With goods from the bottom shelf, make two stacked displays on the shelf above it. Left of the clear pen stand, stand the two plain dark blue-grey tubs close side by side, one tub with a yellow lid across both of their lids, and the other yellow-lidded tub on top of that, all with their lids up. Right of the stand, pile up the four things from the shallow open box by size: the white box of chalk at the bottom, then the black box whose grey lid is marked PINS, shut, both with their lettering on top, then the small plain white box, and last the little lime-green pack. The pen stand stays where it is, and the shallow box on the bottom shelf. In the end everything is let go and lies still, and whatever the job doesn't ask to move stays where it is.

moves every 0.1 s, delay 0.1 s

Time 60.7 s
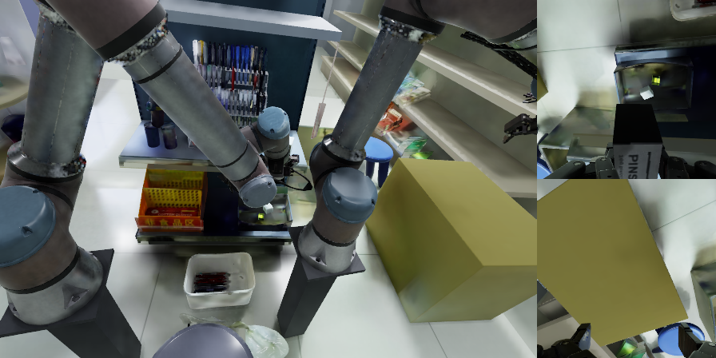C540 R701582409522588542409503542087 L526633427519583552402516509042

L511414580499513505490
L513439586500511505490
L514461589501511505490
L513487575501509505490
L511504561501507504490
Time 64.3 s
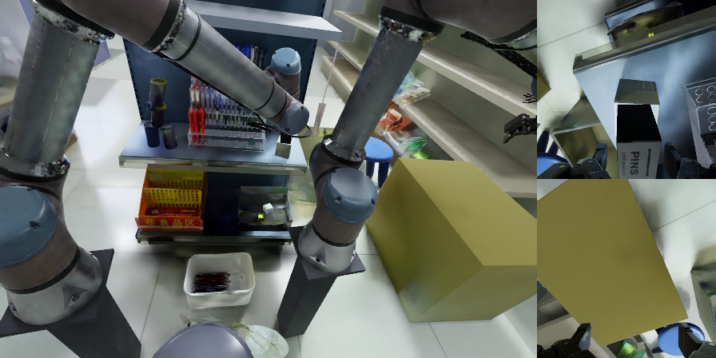C540 R701582409522588542409503542087 L532613460519586548404507527061

L482509433503488495500
L483543429503485494500
L485567429504483493500
L487586435503482492495
L490597441503480491495
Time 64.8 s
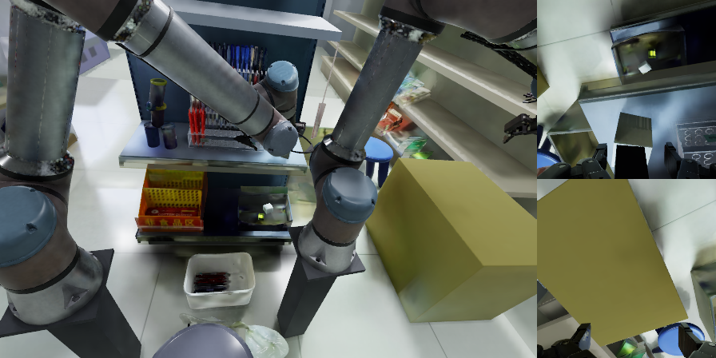C540 R701582409522588542409503542087 L528618442517584552402511515061

L492607453503478490495
L494611463503476489490
L495615479503474487500
L495617492502472485500
L495617508502471483500
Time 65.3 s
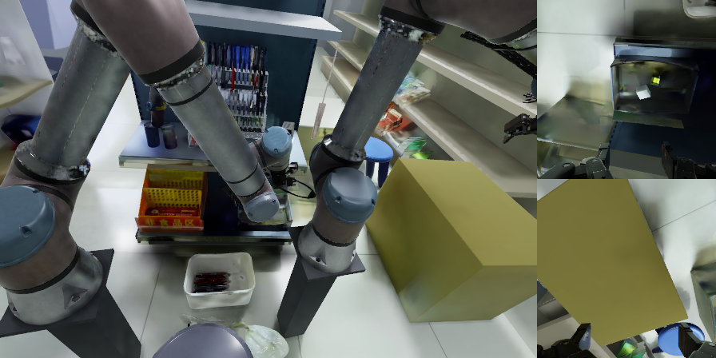C540 R701582409522588542409503542087 L526650429513581558403521492055

L495617520501471482504
L496612533500473484505
L495609543499475486505
L496605554498480491505
L497601563496485496500
